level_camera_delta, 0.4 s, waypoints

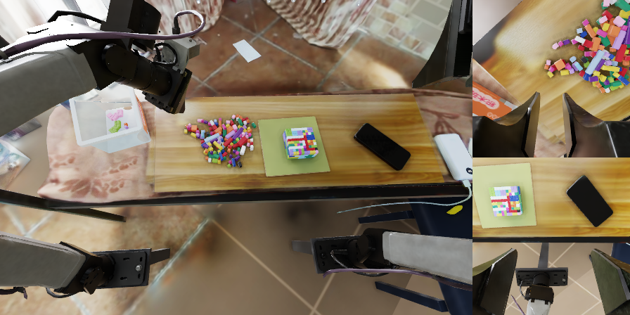R 348 240 238, -2 87 49, 100 0 4, 87. L -139 423 313, 31 85 43, 82 -1 -57, 27. Camera 557, 2 93 37, 100 -3 0

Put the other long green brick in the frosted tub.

R500500500 L644519528508566494501
